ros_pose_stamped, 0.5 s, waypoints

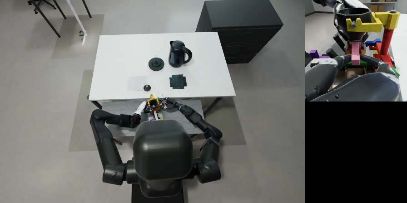R 461 -31 59, -21 94 -26, 98 22 -2, 14, tips 0 102 165, -2 141 180, -10 98 117, -31 99 119, -48 100 120. L 444 30 64, 6 -83 -55, 99 12 -6, 31, tips -7 111 158, -6 166 167, 8 110 110, 33 113 109, 41 114 111. Camera 40 24 1092, 40 1 -92, -2 -100 -2
right_pose: {position: {x: 0.4607, y: -0.0308, z: 0.0592}, orientation: {x: -0.501, y: -0.615, z: -0.376, w: 0.479}}
right_gripper: {position: 0.0141}
right_thumb: {thumb_x: -0.0004, thumb_y: 0.1024, thumb_z: 0.1650}
right_index: {index_x: -0.0021, index_y: 0.1411, index_z: 0.1796}
right_middle: {middle_x: -0.0096, middle_y: 0.0977, middle_z: 0.1170}
right_ring: {ring_x: -0.0306, ring_y: 0.0989, ring_z: 0.1189}
right_little: {little_x: -0.0478, little_y: 0.1004, little_z: 0.1204}
left_pose: {position: {x: 0.4437, y: 0.0299, z: 0.0640}, orientation: {x: 0.575, y: 0.667, z: -0.334, w: 0.336}}
left_gripper: {position: 0.0307}
left_thumb: {thumb_x: -0.0068, thumb_y: 0.1107, thumb_z: 0.1580}
left_index: {index_x: -0.0064, index_y: 0.1663, index_z: 0.1674}
left_middle: {middle_x: 0.0078, middle_y: 0.1095, middle_z: 0.1096}
left_ring: {ring_x: 0.0327, ring_y: 0.1127, ring_z: 0.1093}
left_little: {little_x: 0.0413, little_y: 0.1143, little_z: 0.1109}

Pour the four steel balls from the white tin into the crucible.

right_pose: {position: {x: 0.4586, y: -0.0328, z: 0.0612}, orientation: {x: -0.497, y: -0.618, z: -0.376, w: 0.478}}
right_gripper: {position: 0.0358}
right_thumb: {thumb_x: -0.0006, thumb_y: 0.0997, thumb_z: 0.1663}
right_index: {index_x: -0.0031, index_y: 0.1504, index_z: 0.1816}
left_pose: {position: {x: 0.4436, y: 0.0279, z: 0.0620}, orientation: {x: 0.580, y: 0.665, z: -0.333, w: 0.333}}
left_gripper: {position: 0.0435}
left_thumb: {thumb_x: -0.0069, thumb_y: 0.1096, thumb_z: 0.1583}
left_index: {index_x: -0.0064, index_y: 0.1704, index_z: 0.1676}
